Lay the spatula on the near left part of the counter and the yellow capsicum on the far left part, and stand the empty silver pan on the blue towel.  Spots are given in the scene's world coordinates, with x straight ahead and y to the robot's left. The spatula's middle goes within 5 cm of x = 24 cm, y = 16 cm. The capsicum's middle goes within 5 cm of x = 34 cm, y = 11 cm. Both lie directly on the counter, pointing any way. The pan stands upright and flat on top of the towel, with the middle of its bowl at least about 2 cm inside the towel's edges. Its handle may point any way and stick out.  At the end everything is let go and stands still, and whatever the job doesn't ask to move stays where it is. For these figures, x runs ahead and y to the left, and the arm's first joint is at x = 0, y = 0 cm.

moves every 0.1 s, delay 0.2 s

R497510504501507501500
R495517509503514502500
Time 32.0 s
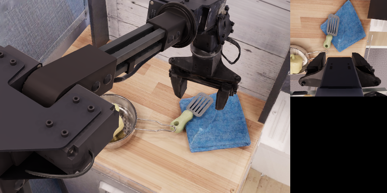C555 R525620335506600495410508542052

R494523510502514502484
R492523509502511503484
R493520509503509502491
R495514507503508501500
R497511506502506501500
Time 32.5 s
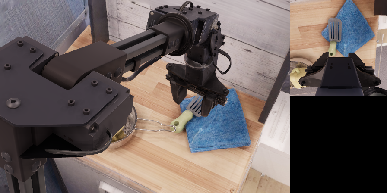C555 R522629338504600495419506558038

R498508505502505501500
R499507504503505501500
R500506504503505501500
R499505504502505501500
R500505504502505501500
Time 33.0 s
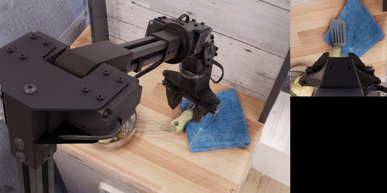C555 R521635340502600496423504564037

R500504504503505500500
R500503504503504500500
R500500503502503500500
R500498504
R501497503
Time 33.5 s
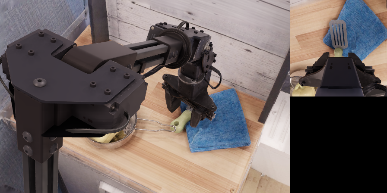C555 R520639340501600497426502567037

R501498503
R501497503
R501497503
R501498502
R501498502
